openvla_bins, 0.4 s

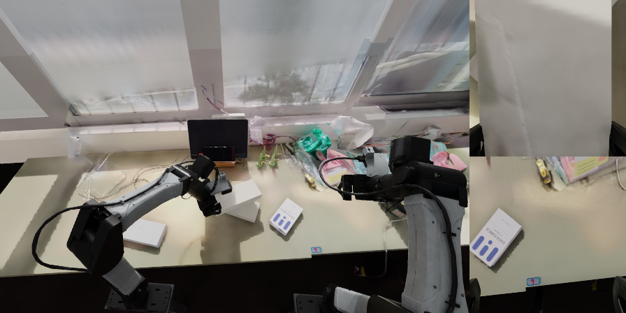R 362 98 596, 2 22 98, 100 3 -2, 98. L -79 178 785, 35 50 79, 40 68 -61, 85. Camera 836, 0 -65 -76

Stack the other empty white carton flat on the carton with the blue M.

128 128 128 128 128 128 254 129 153 158 129 128 128 216
